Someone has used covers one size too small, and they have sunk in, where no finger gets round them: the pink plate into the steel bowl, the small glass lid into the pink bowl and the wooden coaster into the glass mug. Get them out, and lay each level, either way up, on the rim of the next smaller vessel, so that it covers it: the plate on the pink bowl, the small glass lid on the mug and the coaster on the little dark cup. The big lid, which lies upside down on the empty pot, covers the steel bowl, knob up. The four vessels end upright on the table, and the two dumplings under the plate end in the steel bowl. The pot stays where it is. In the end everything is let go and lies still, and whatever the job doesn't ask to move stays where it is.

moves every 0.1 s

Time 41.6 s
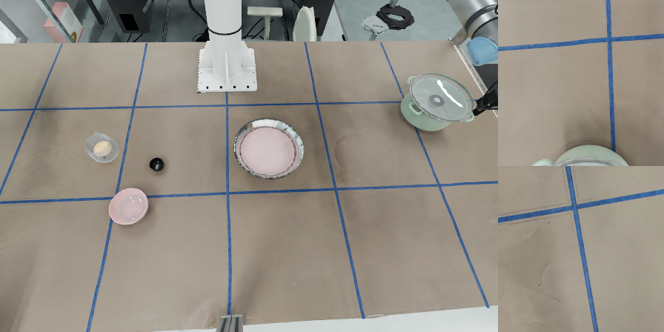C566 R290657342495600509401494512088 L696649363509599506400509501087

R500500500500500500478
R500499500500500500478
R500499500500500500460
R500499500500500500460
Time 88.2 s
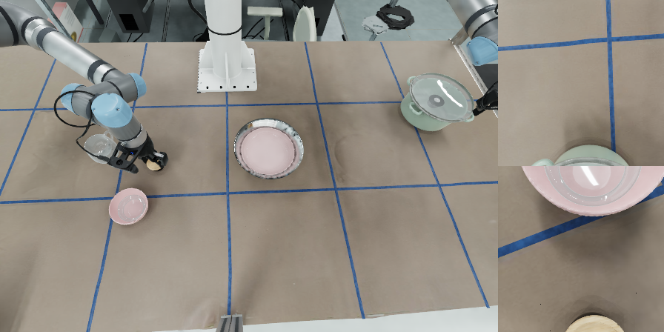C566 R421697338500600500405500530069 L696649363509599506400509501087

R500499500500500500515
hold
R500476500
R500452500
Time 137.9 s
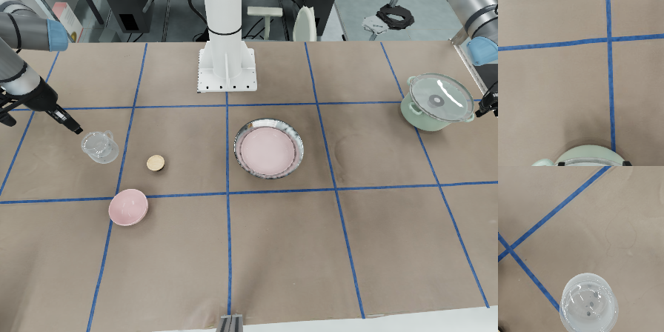C566 R370658350499600500420499560055 L696649363509599506400509501055

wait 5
R512505496499498499500
R544515485496493497500
R596530473493486493500
R659545467489479487500
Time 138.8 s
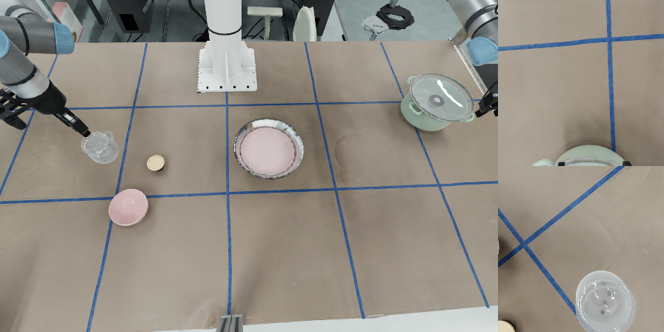C566 R380660347502600497417503556055 L696649363509599506400509501055

R642539473491481489500
R611529483493486491500
R647530495492484487500
R614522499494488489500
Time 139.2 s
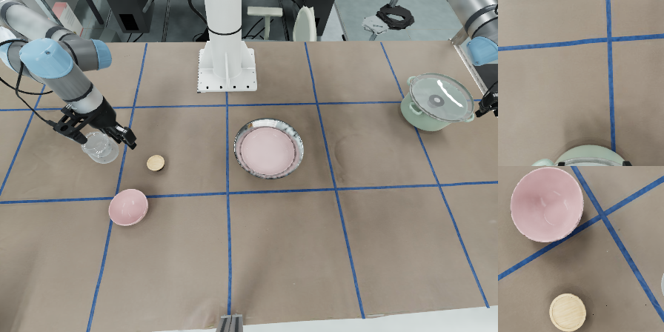C566 R413669341512599491411515542055 L696649363509599506400509501055

R673525513492484482500
R640518515494487485500
R608513514496491489500
R643509531496489484500
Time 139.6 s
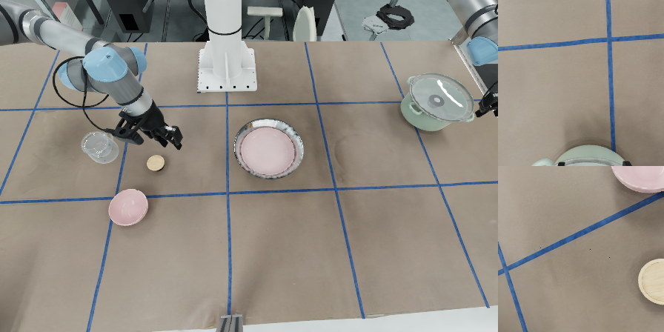C566 R446673343525596488409528531055 L696649363509599506400509501055

R611506527497492487500
R652501545497489482500
R619499538498492485500
R631494549498492483500
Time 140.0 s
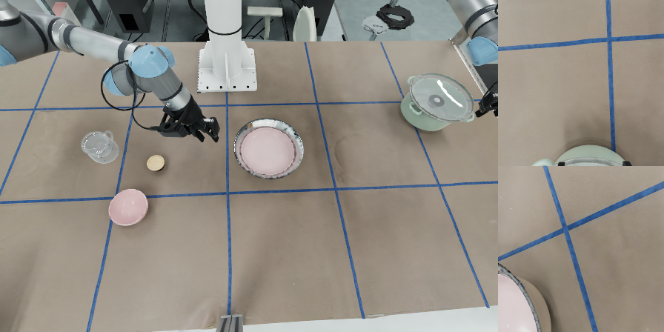C566 R477674351538592488411540523055 L696649363509599506400509501055

R596494538499494488500
R583494536499495489500
R555495525500497493500
R535497517500498495500
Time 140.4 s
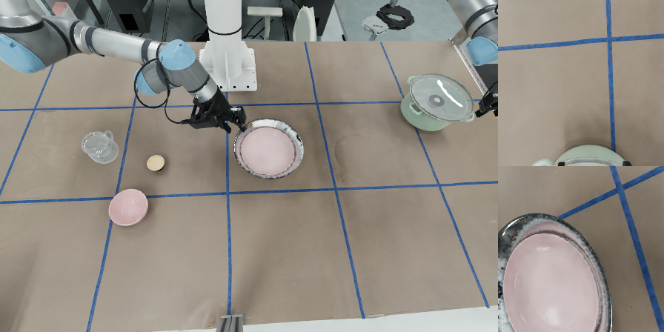C566 R497672360547588489415548519055 L696649363509599506400509501055

R520499510
R510500506
R506501503
R503501502
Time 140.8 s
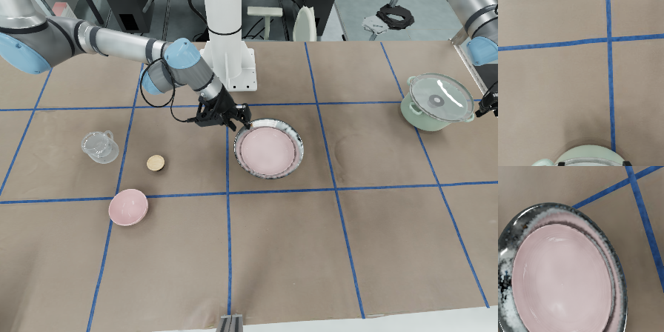C566 R501672361549587489415550519055 L696649363509599506400509501055

R502501501
hold
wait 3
L495501496
L482505483498501501500
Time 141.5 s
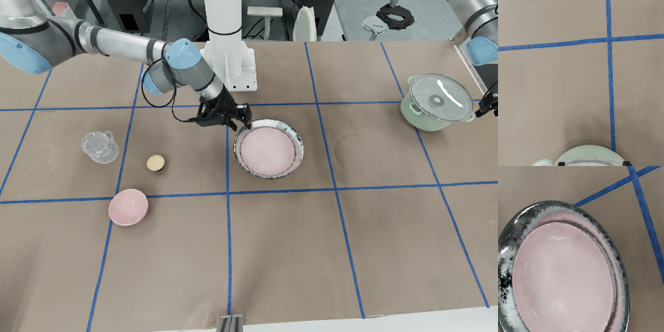C566 R501672362549587490415550519055 L696649362509599506400509501055

L459510465496503502500
L430517446493505505500
L396525431492506508500
L410522443493505507500
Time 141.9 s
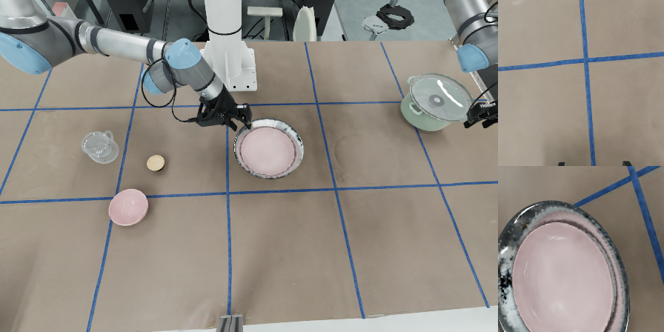C566 R501672362549587490415550519055 L682652351506600501400506503055

L383527441493506510500
L410521459495505508500
L378527457495506512500
L404521470496505510500
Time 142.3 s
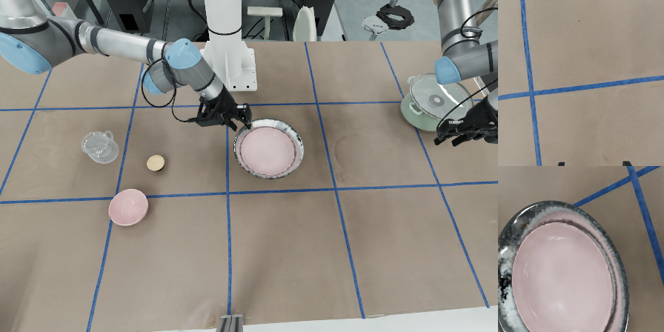C566 R501672362549587490415550519055 L657658339498600496400499508055

L368527471497506515500
L396520481498504512500
L361525486500506517500
L391519493500504513500
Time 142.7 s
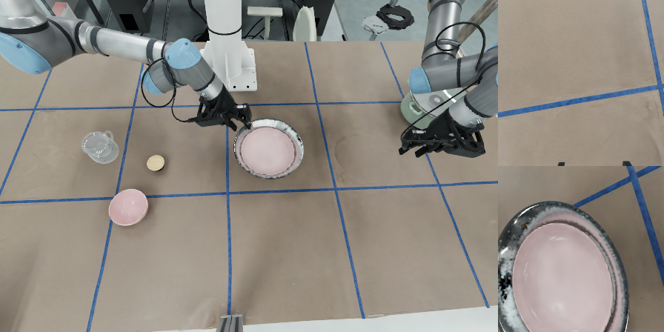C566 R501672362549587490415550519055 L629664333487599494402488512055

L359523503502506518500
L391517506502504514500
L364519518504506518500
L396513517504504514500
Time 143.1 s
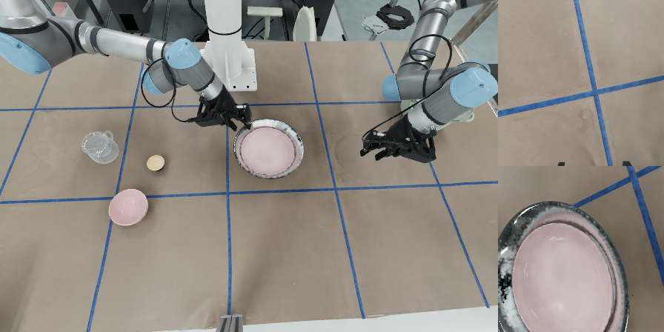C566 R501672362549587490415550519055 L599668334474596496405475516055

L374514529506505517500
L364512540509506518500
L390509535507505515500
L390507542509505515500
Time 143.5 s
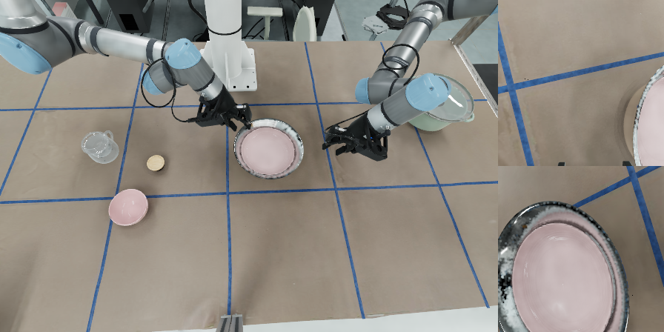C566 R501672362549587490415550519055 L570671341461592503410461518055

L405504542508505513500
L423503537507504511500
L446501527505503508500
L467501517503502505500
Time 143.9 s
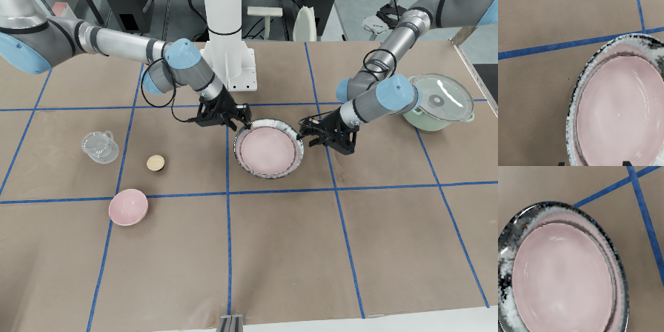C566 R501672362549587490415550519055 L551672350453588509414452519055

L482500510502501503500
L491500505
L496500503
L498500501
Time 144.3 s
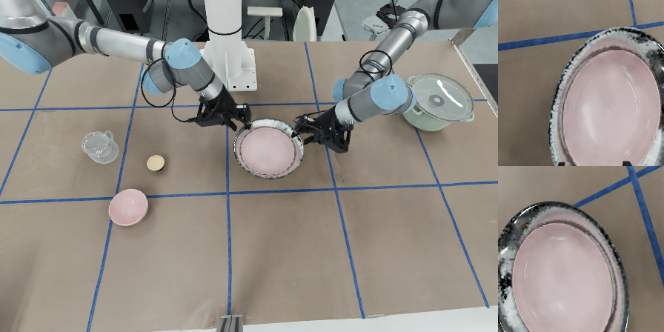C566 R501672362549587490415550519055 L547672352451587511415450519055

hold
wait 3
R499504497500500503500 L501504495499500497500
R498508493501500505500 L502508491499500495500
R497510491501500506500 L502510489499500494500
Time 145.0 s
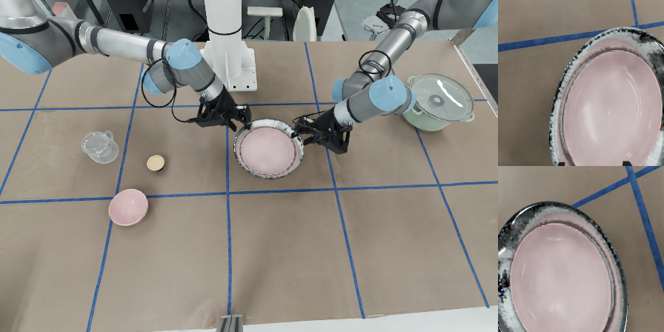C566 R501673361547587490415549519055 L547673351452587510415451519055

R496512488502500508500 L502512486498500492500
R495513486502500508500 L503514484498500491500
R496512487502500508500 L503514485498500492500
R496513486502500508500 L503515485498500491500
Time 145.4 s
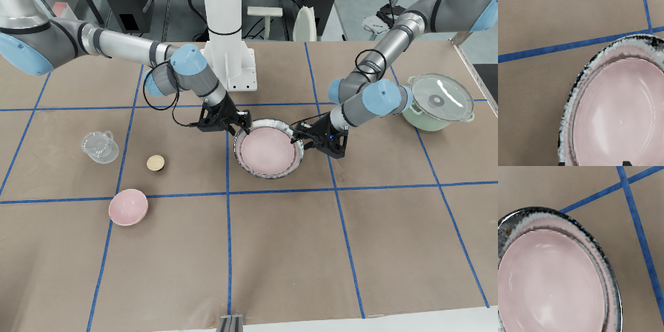C566 R500676358542590491412543519055 L548676347458590509412457519055

R496514486502500509500 L503515484498500491500
R496513487501500508500 L503514486498500492500
R496515489501500507500 L503516488499500493500
R497518490501500506500 L502518490499500495500
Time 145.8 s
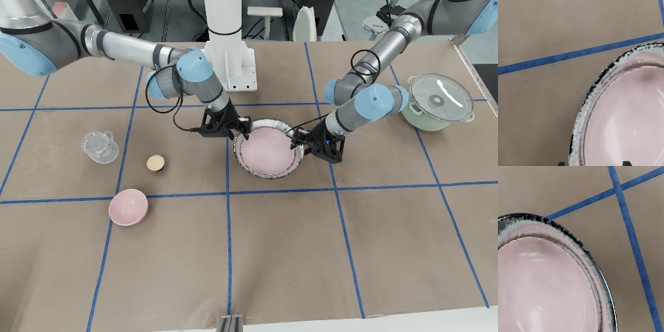C566 R499680356536593492409537520055 L548679344464593508409463520055

R498515493501500504500 L502515493499500496500
R499517495 L501517495
R499518497 L501518497
R500515498 L501516498
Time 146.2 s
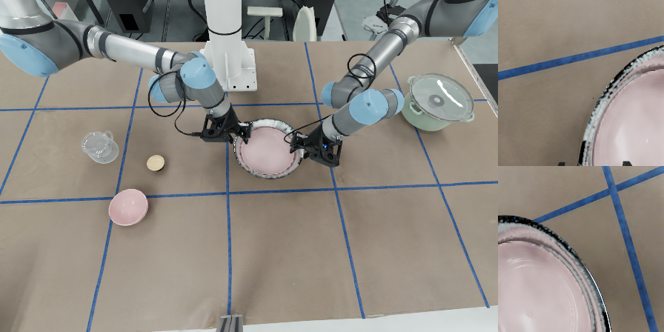C566 R498684354533594493408534520055 L549684343467594507408466520055

R500516499 L501517499
R501517500 L501517499
R501517501 L501517500
R501517501 L500517500
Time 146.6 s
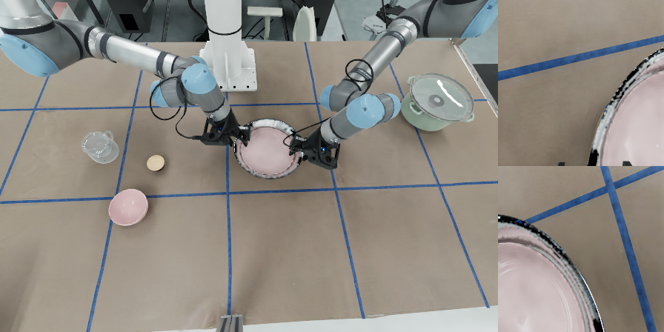C566 R498688354533594493408534520055 L549688343467594507408466520055

R501516501 L500516500
R501514501 L500514500
R501513501 L500513500
R501510501 L500510499
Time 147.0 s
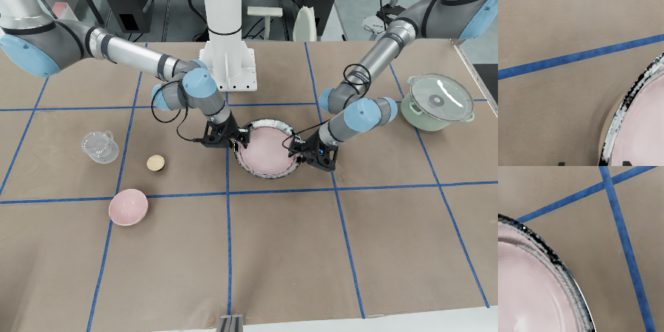C566 R498691354533594493408534520055 L549691343467594507408466520055

R500509501 L502509499
R499508502 L503508499
R498508502 L504507499
R498506502 L503505499
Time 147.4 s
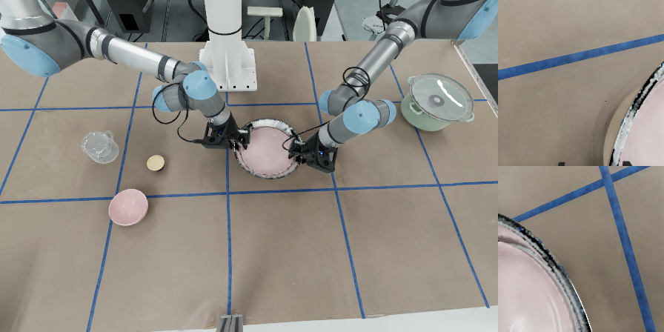C566 R498693354533594493408534520055 L549693342467594507408466520055

R496505502 L504504499
R495504502 L505503499
R494503502 L505502499
R495502502 L506501499
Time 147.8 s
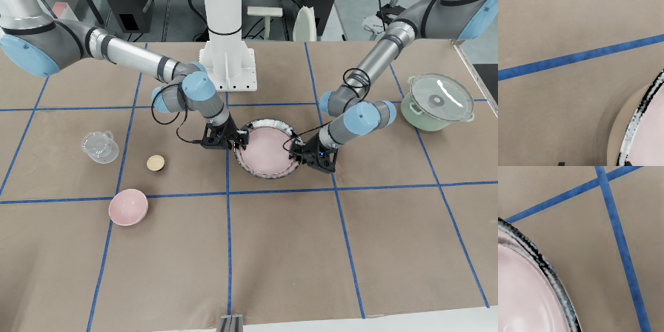C566 R497694354533594493408534520055 L550694342467594507408466520055

R495501502 L506501499
R496501502 L507500498
R495501502 L507500498
R495502502 L507500498
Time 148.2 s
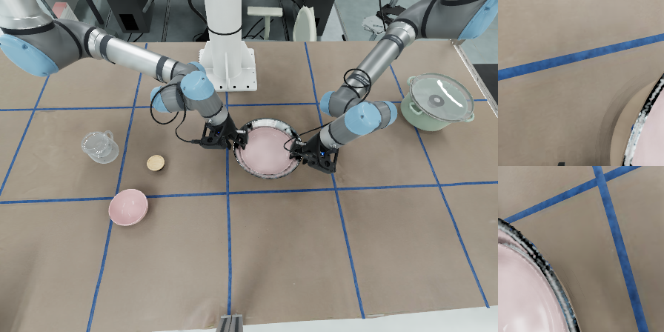C566 R496694354533594493408534520055 L550694342466594507408466521055

R494502502 L508501497
R495502502 L508501497
R495503502 L508501497
R495503501 L508501497
